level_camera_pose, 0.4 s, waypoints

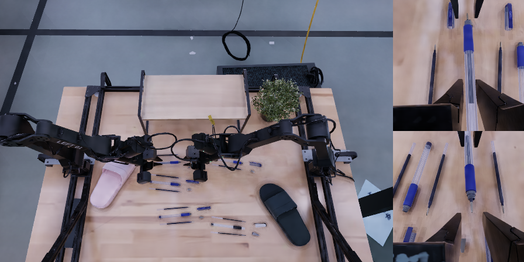R -32 1006 319, -71 71 -3, -4 0 100, 18. L -133 1000 314, 68 73 3, 5 0 -100, 9. Camera 1051, 1 91 41, 100 -1 0
R492752330429571497496500600018 L467750329568573503505500400009

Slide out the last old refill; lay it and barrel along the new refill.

R489752329429571497495499600019 L467750329568573504505500400000
